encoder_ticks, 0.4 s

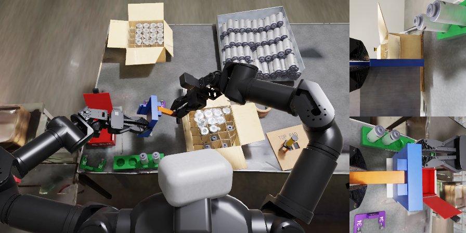R joints 62 -151 -57 -94 -81 16 39, 466 53 217, -6 67 -74, 100 9 0, 21. L joints 63 102 46 -111 -115 4 46, 404 153 206, 8 -88 -47, 100 9 1, 6. Camera -38 29 1153, 46 2 -89, 1 -100 -1
2750,333,1402,975,1127,2225,2492,21,2767,3209,2568,784,736,2098,2575,6

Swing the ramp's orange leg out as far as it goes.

2733,326,1402,971,1120,2238,2490,15,2766,3209,2567,782,735,2094,2574,0
